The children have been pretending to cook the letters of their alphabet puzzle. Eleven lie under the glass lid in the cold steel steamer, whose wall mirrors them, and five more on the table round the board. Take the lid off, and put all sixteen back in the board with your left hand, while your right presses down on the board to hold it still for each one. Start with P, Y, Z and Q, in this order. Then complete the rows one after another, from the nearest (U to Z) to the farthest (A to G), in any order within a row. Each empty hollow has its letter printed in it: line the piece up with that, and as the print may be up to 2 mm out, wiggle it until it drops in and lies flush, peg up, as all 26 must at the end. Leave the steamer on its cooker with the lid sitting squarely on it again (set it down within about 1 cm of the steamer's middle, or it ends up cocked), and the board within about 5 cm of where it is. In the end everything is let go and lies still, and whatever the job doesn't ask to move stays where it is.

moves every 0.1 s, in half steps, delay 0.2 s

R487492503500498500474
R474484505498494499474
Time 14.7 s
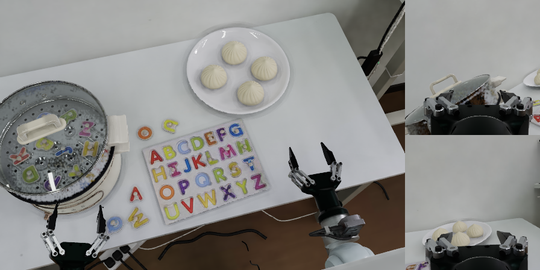C565 R560729348478509597597509521084e607691196 L431712306498497600590544504084e452689147

R441460511498484499482
R417442517497476497500
R397424521497468497500
R385416525497462495500
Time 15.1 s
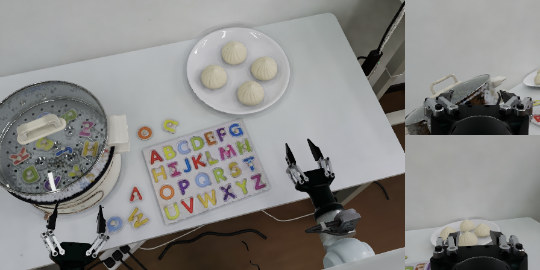C565 R552726349471513595596509528059e608692199 L431712306498497600590544504084e452689147

R383412526498456493500
R383410526498452493500
R383412526498448491500
R382416524499446489500
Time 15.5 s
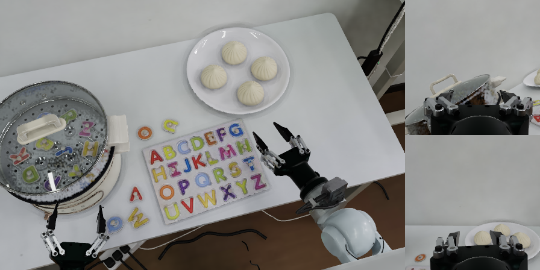C565 R530713353447520582585509552059e615693214 L431712306498497600590544504084e452689147

R382420524501446488500
R380426523501446488500
R376434522501446488500
R374436521504446486500e468458692
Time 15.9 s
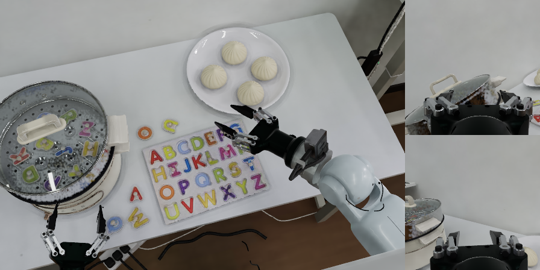C565 R505701354421528555559507581059e619693243 L431712306498497600590544504084e452689147

R371444517506448487500e451448686
R374452515508448488500
R367460509507450489500
R360466503505454489500
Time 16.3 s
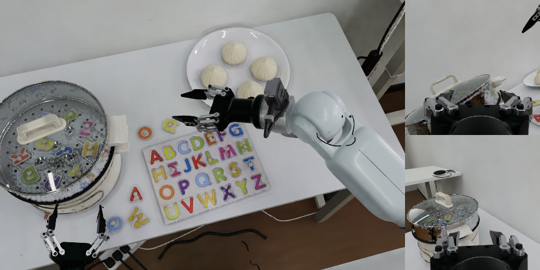C565 R482694354410536525528505596059e613688274 L431712306498497600590544504084e452689147

R355472493505458491500
R353476491506460493500e370434605
R353484485505466495500e365436583
R355488483504472495500
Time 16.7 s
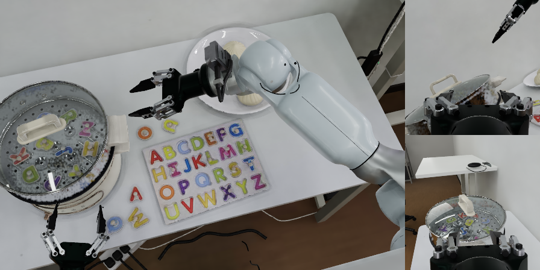C565 R453690353410543492492502600059e589678302 L431712306498497600590544504084e452689147

R368490481503484497500
R381492482502494499500
R415494483
R444496487
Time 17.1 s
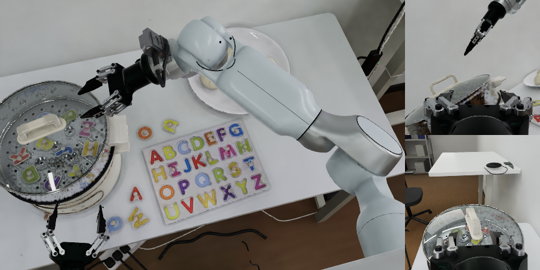C565 R428689351414547480477500597059e566669313 L431712306498497600590544504084e452689147

R472498495e485484508
R490500497e498486508
hold
R503500505
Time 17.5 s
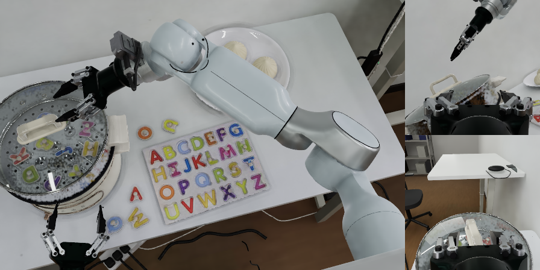C565 R418688349414546479476500597059e557667313 L431712306498497600590544504084e452689147

hold
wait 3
R492506498
R483512495
R457528484499502502500
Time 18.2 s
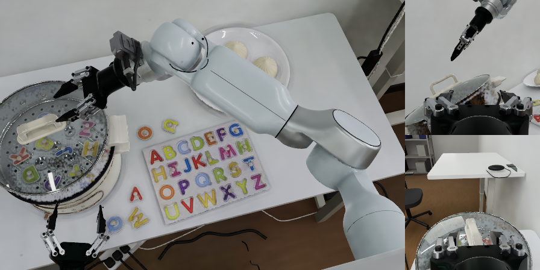C565 R418689349414547479476500597059e557666314 L431712306498497600590544504084e452689147

R438542477 Le478494498
R436552468e452500493 Le474492497
R440548471498500499500e454494496
R458538480
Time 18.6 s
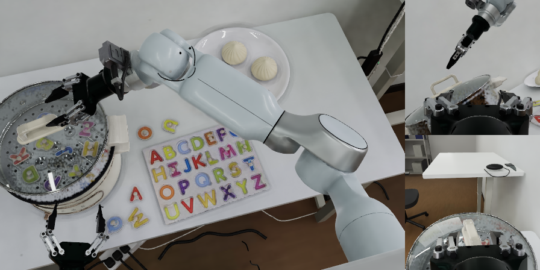C565 R410695347413546481478499598059e552667312 L431711307497496600590544504084e451688147

R469524483
R480516490
R486514492
R491508493498498499460
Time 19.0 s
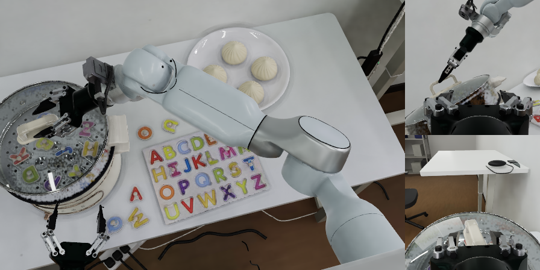C565 R403701345413546481478499598059e546667311 L431711306498497600590544504084e450688147

R495504495498498499460e496490505 Le488496499
R497500497500500500460e501490504 Le488496499
R500500492501498498471
R500498494500500500479
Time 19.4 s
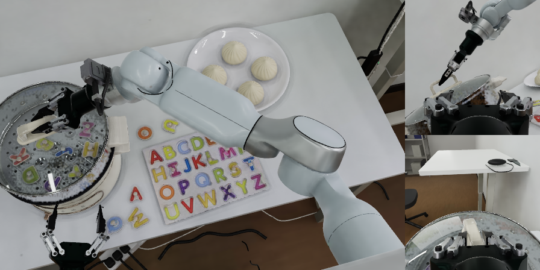C565 R401702345413546481479500598026e544666311 L431711306498497600590544504084e448687147

R499498496500500500480
R497498495500500500480
R499498498500498500480
hold
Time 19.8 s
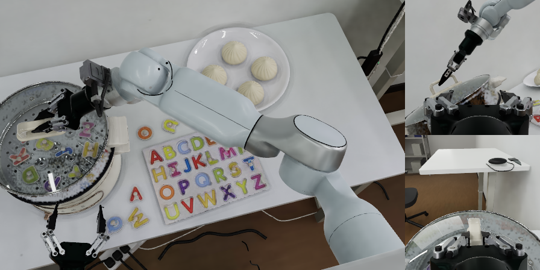C565 R402703344414547481479500598020e544666312 L431711306498497600590544504084e448687147

hold
R499492498
R499488498
R499472498
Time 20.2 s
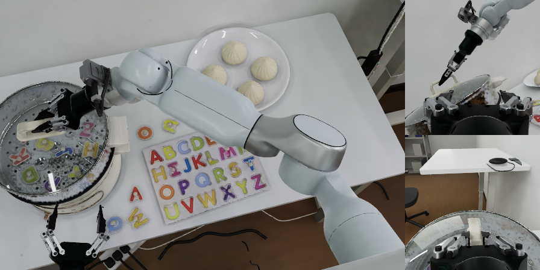C565 R402703344414547481478500598020e544665312 L431711306498497600590544504084e448687147

R498458499
R518430503
R541412511e555466527
R585434523e595476526
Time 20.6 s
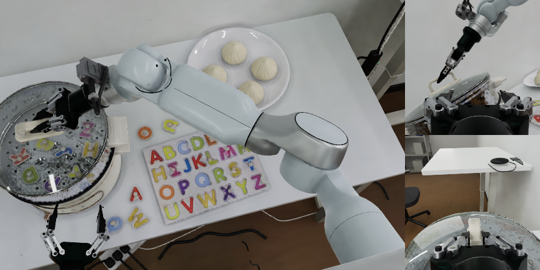C565 R402699342415548480477501597020e546664313 L431711306498497600590544504084e448687147

R622470531
R643498537502506501490
R644498535500508500490
R642494533500512500490
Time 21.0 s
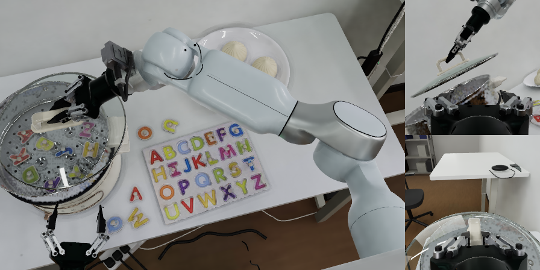C565 R419689344414547479477500597020e563661316 L431711306498497600590544504084e448687147

R642494533501516502490
R643496531501518502490
R645500529500520500490
R645500531500522500490 L500484500500500500460
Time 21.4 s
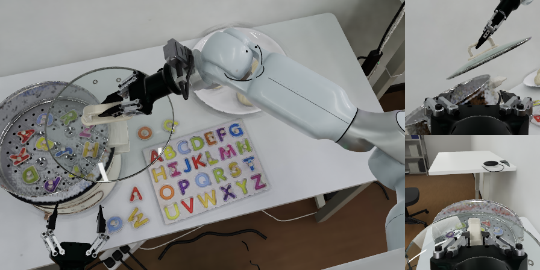C565 R445689348413547486484500599020e587663311 L431711306498497600590544504084e448687147

R644502533502522501490 L500470500500500500460
R644508535502522501490e616472434 L491458504481502495460
R642512535500524500490e609468428 L479458507459504491472
R644518535501526498490 L473452513455506492483
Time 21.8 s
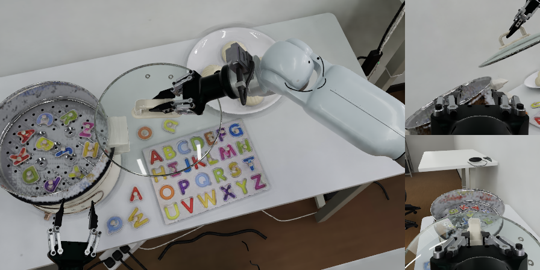C565 R468690352412547496495500600020e608663302 L431709306497497600590544504053e447686146

R643520537500526500490 L469466516452508493493
R641522539500526500490 L466476518455506496500e395494550
R640528541501528498490 L468474518459506499500
R639530538502528499490 L477480515465506499500
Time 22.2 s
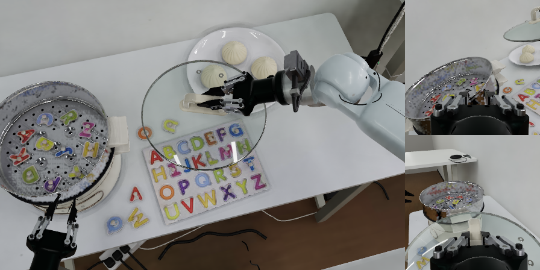C565 R494693357412546509511501599020e627657289 L426707307502534594593533487026e433681146

R639532538502526499490 L475478516473504501500
R641534539501526498490 L480486513475502499500e330348559
R642534541499526498490 L476496510472504503500
R642532541501526498490e530462452 L478506504468504504500
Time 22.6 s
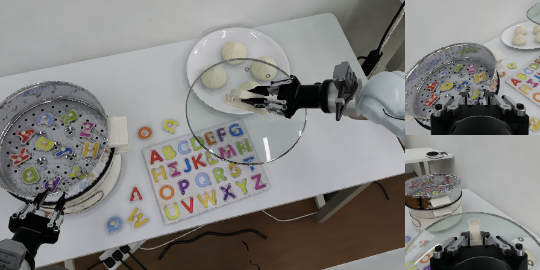C565 R519699363415546525528500596020e639649275 L421705309506558581594524476026e410676159

R640532541501526498490e524464457 L471502507468502504500e410322594
R639534538501524498490 L471498509467504506500
R641536539501524498490 L470498510467504506500
R640534541501522498490 L463496513464504505500
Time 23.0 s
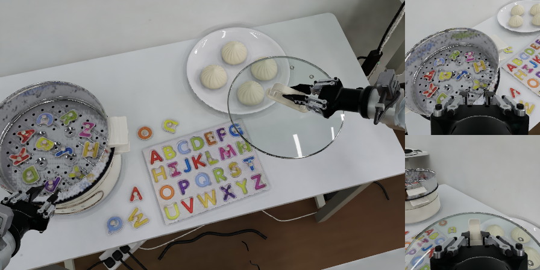C565 R547706371420546540545501589020e645640266 L417705310508576564593517468026e382634178

R639536538501520496490 L461498512459504505500
R631548536501518498490 L450498517452504510500e550300673
R623562534501518498490 L443502518444504509500e593304704
R600590529501514498490 L433502523453502512500
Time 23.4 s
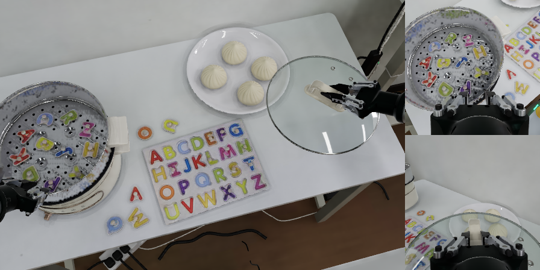C565 R573714378427546550556501583020e647637263 L413705311509592539592507461026e380601203

R575606523500510500490 L433506523463502513500
R542620514 L458516511479500507500e563464594
R520622510e459606520 L470514512495500505500e543478555
R504598507e460592516 L484512498
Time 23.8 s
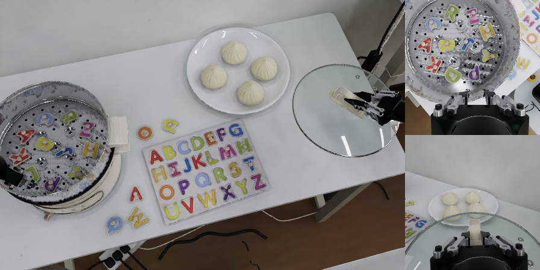C565 R591732382432547555563500578020e644646265 L403706315504599509590500457026e396577235

R500574508 L494504500
R498546508 Le533478524
R499528510 Le543472531
R501510511 L494496498
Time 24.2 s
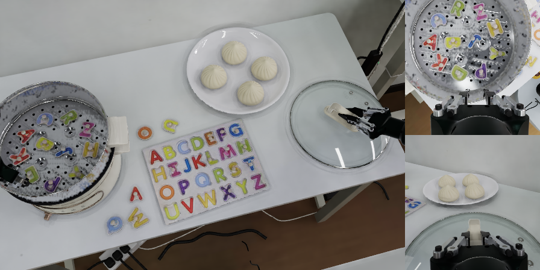C565 R593751382432548555563501578020e638661268 L401708315503600508591500458026e401574241

R504504509 L496496499
R505504505 L501498502e541478526
R505506504 Le556472536
R506504502 L494498498
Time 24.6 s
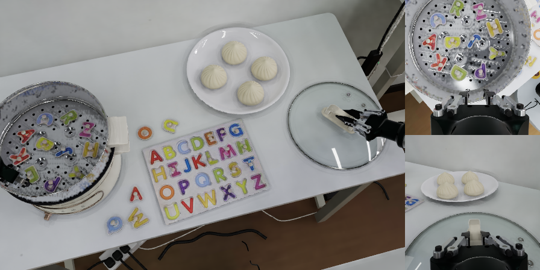C565 R592754383431547556563501577020e636664270 L401708315504600508591500458026e405571244

R506504502
R506504502
R506504502
R506504500
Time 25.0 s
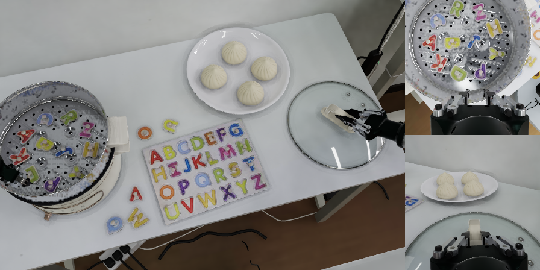C565 R592754383431546556563500577020e635665270 L401708315503600507590500457026e410569247

R506504500
R506504500
R506502502
R504502499
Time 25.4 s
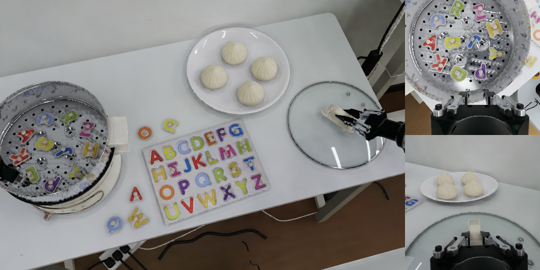C565 R592754383431546556563500577020e635665270 L401708315503600507590500457026e411568248

hold
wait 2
R501502498500500500539
R501502498500500500539
R500500500500498500533
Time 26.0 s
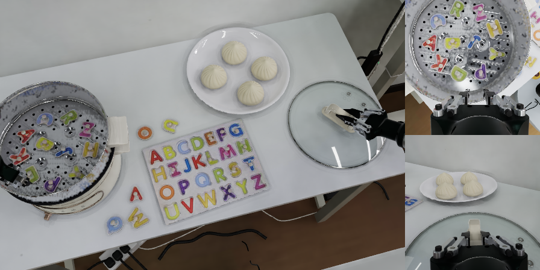C565 R592754383432546556564500577022e635665270 L401708315503600507591500457026e412568248

R498496501500498500514
R497496503
R495498503
hold
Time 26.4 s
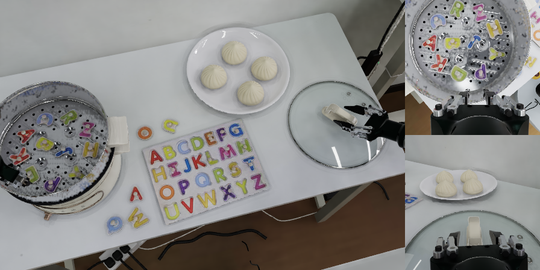C565 R593755383432547556563500577057e635665270 L401708315503600507591500457026e412568248

hold
R502486499 L509510505
R505474495 L518518511
R496444484 L529548516493484502500e536520564
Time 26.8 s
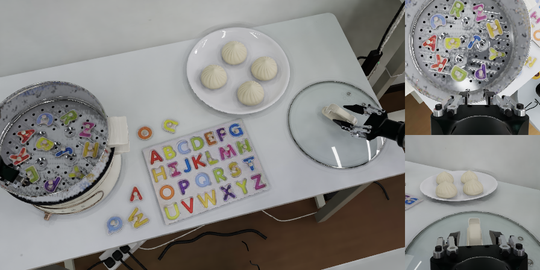C565 R593754383431547556563500578057e636664270 L401708316503600508591500458026e412568249

R485424473 L532572519486470505500e552534591
R442444453497486495500 L519578507486474506500
R411478438494474490500 L506570500489478503500
R386496433493464488460 L501546496494488500500
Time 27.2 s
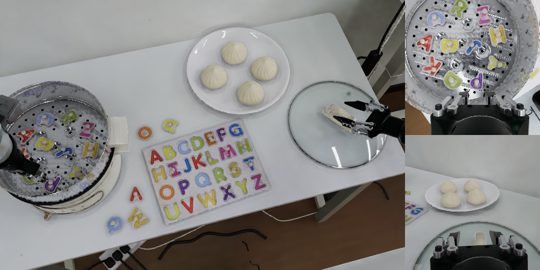C565 R589744380431547555562500578057e641656267 L406717320501600503596500471026e418572260

R383500437493456488460 L501530498e521516529
R380496444494452486460 L500514500e525504521
R377498450494452484472 L497508495
R371494450498454485484e470540533 L497504495
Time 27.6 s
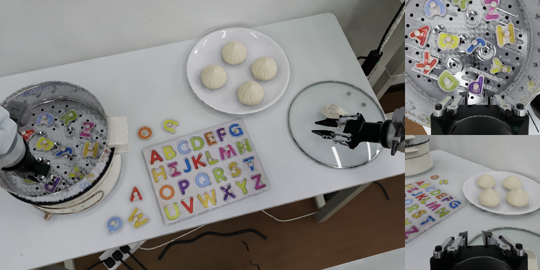C565 R569745366425558532539501592022e641653268 L407725320500600500597500478026e420577266

R371494450500454485500e463544536 L501504496
R375514449501460490500 L501504496
R382530453502466492500 L501504498
R420552466499480498500 Le512500508
